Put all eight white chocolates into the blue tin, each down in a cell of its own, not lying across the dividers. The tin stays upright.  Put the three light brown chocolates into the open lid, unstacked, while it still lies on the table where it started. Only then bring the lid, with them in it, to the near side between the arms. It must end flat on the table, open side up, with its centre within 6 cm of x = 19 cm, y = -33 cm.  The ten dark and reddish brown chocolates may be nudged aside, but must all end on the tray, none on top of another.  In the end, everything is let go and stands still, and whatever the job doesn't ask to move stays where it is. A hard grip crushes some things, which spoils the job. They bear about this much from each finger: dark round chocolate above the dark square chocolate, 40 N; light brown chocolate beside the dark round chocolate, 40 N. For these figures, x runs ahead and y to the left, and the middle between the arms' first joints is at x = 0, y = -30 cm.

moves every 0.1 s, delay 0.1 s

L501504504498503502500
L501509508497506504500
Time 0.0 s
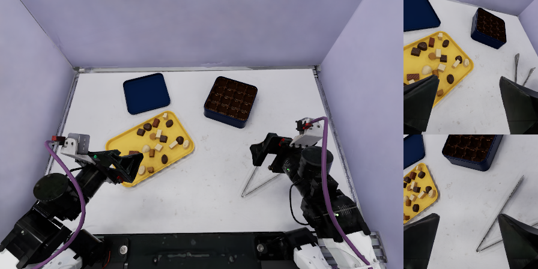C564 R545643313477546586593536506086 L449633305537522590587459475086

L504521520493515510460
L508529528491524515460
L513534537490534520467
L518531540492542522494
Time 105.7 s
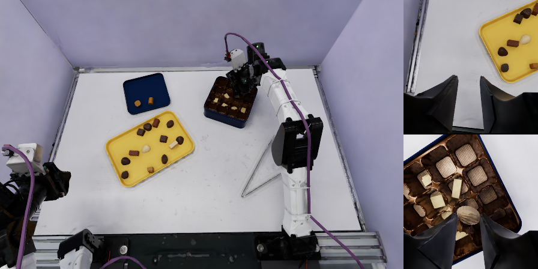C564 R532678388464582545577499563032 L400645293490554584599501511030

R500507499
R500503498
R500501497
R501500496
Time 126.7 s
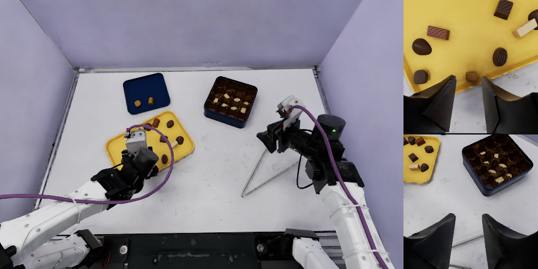C564 R545645328441540571577501564039 L449680312487571570599501517036

R503497502
R501497501
hold
hold
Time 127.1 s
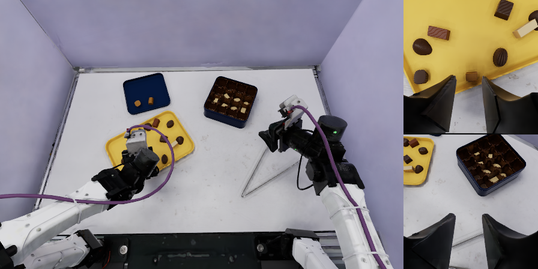C564 R546644329444539573579499561039 L449680312487570570599502517036

hold
hold
hold
hold
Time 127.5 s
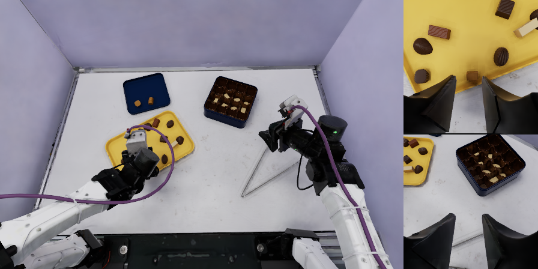C564 R546644329444539573579499561039 L449680311487571569599502517036

hold
hold
L503507500501497499500
L504514499500493499500
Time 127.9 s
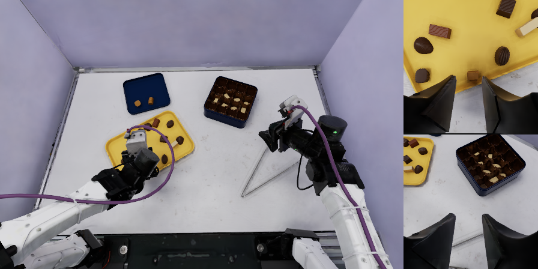C564 R546644329444539573579499561039 L448680311486571569599503517036

L504521500501492499500
L503523502502493499500
L502519505503494498500
L501516506504496498500
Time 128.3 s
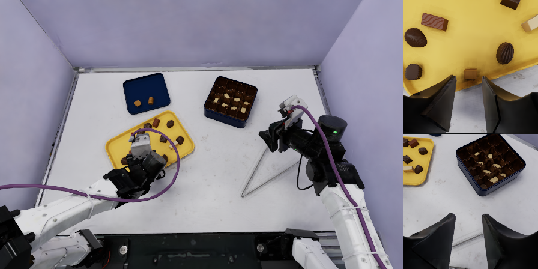C564 R546644329444539573579499561039 L450687310482573566598505521036

L501510505504497498500
L501504505504498498500
L500501504504499498500
L500500503503499498500
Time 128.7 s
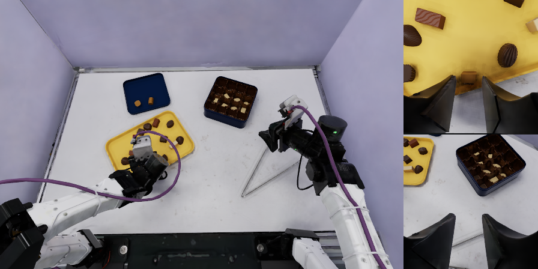C564 R546644329444539573579499561039 L450690311481572566597504523036

L499501502
L499500502
L499500502
L499499502
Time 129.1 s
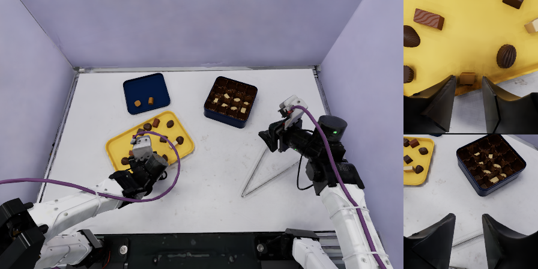C564 R546644329444539573579500561039 L450690311482572567597503523036

L499499502
hold
hold
hold
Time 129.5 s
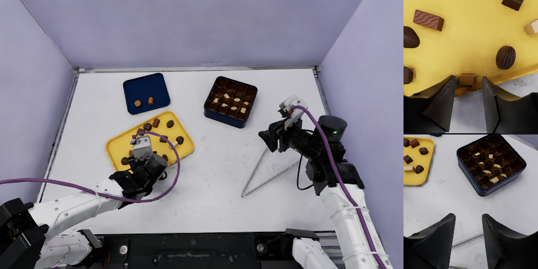C564 R546644329443539573579500561039 L450690311482571568597502524036

hold
L499499500500500500494
L499499500500500500494
L500499499500500500488
L500499499500500500488
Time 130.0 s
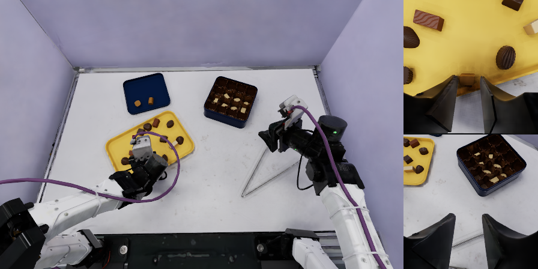C564 R546644329443539573579500561039 L450690311482571568597502524030

L500499500500500500488
L499499500500500500488
L499499500500500500488
L500499499500500500494
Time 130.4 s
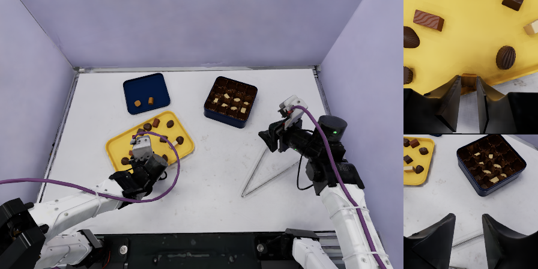C564 R546644329443539573579500561039 L450690311482571568597502524020

L500499499500500500494
L501493501502500498494
L502486503504500497504
L504470505508500492500
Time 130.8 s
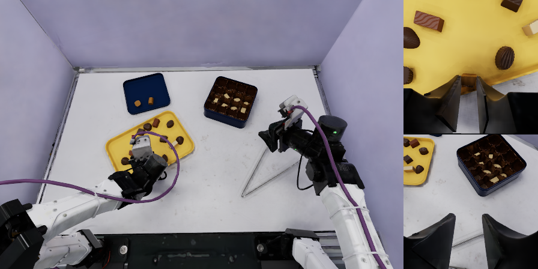C564 R546644329443539573579500561039 L450689311483570569597501524020

L506458506512500489500
L505457517511500490500
L504463526509500492500
L503477551503500497500
